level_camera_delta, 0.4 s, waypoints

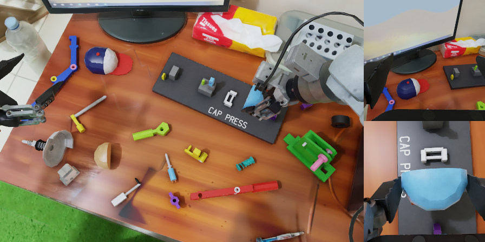R 161 766 302, -45 87 20, 43 2 90, 64. L -252 558 280, 54 25 80, 83 -2 -56, 92. Camera 842, 0 95 31, 100 0 0

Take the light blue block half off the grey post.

R502525499500500500459
